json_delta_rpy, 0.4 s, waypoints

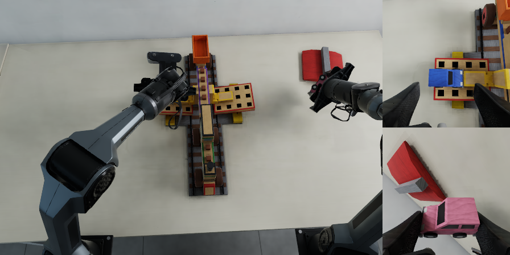R 474 -386 70, 66 4 -75, -61 61 -51, 72. L 431 103 131, 50 15 -85, 0 -99 -17, 79. Camera -25 34 827, 43 -1 -90, -3 -100 0

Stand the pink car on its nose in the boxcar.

{"right": {"position": {"x": 13.0, "y": 43.5, "z": 17.3}, "rotation": {"roll": -22.7, "pitch": -0.3, "yaw": 18.5}, "grip": 0.31}, "left": {"position": {"x": 0.1, "y": 0.0, "z": -0.1}}}
